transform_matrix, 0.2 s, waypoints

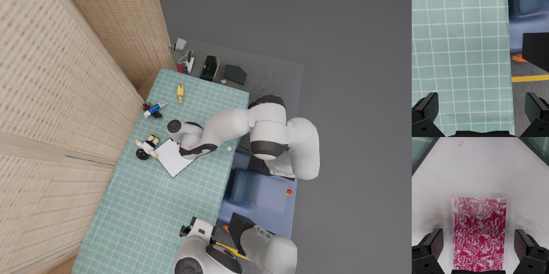R 598 -141 23, 0 0 -100, -98 -18 0, 70. L 322 247 296, -3 -1 -100, -100 2 3, 85. Camera 368 44 1076, 10 -25 -96, -93 -36 0
right matrix: 0.181 -0.983 -0.003 0.598 -0.984 -0.181 -0.003 -0.141 0.002 0.004 -1.000 0.023; gripper: 0.070
left matrix: -0.019 -0.999 -0.029 0.322 -1.000 0.019 -0.012 0.247 0.013 0.028 -1.000 0.296; gripper: 0.085

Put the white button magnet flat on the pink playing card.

right matrix: 0.181 -0.983 -0.007 0.598 -0.983 -0.181 0.004 -0.141 -0.005 0.006 -1.000 0.023; gripper: 0.085
